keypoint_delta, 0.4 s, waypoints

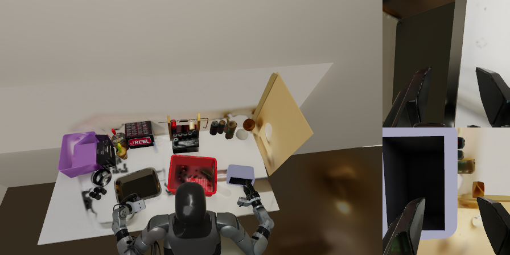R 327 1112 338, -29 19 94, 3 -98 20, 53. L -263 1191 269, 39 74 55, 30 47 -83, 46. Camera 1227, 2 84 54, 100 -2 0

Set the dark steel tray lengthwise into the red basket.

R500500500500500500500500500 L500500501487480537514522461
